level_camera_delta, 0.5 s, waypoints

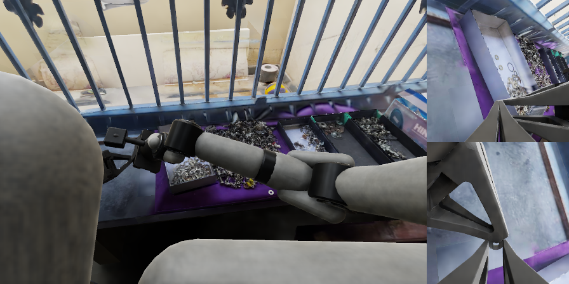R -211 464 371, -64 73 23, 6 -25 97, 13. L -231 460 371, 62 37 69, 66 -72 -21, 0. Base. Camera 549, 0 72 69, 100 -1 0

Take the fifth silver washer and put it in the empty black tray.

R499500500500499501518 L502502498499500499499 B500500500
